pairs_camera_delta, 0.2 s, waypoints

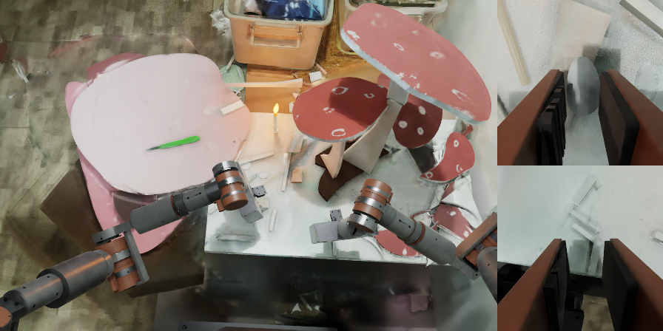R 224 179 1136, -1 22 97, 99 -12 4, 20. L 8 108 1225, 21 35 91, 36 84 -40, 17. Camera 1201, -1 -43 -90

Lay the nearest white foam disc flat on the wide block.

R: position x=+0 y=+0 z=+0 grip=+1 | L: position x=-2 y=-3 z=+13 rotation rx=+0.6 ry=+0.3 rz=+0.1 grip=-7
